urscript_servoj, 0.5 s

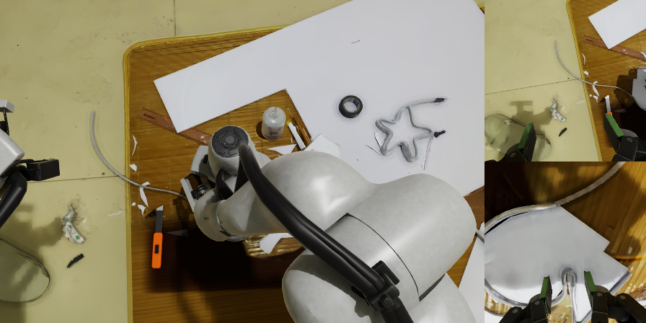R joints 37 15 -3 -145 3 160 -84, 380 -30 22, 0 0 -100, 90 45 -1, 46. L joints 5 -62 5 -161 1 125 9, 345 328 381, 44 1 -90, -1 -100 -1, 88. Camera 80 -37 1098, 34 -2 -94, -5 -100 0
servoj([0.6508, 0.2570, -0.0601, -2.5387, 0.0518, 2.7927, -1.4676]) # right
rq_move(121) # right
servoj([0.0805, -1.0877, 0.0824, -2.8089, 0.0255, 2.1811, 0.1581]) # left
rq_move(0) # left

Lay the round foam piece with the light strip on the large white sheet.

servoj([0.6431, 0.2895, -0.0518, -2.5299, 0.0601, 2.8175, -1.4739]) # right
rq_move(122) # right
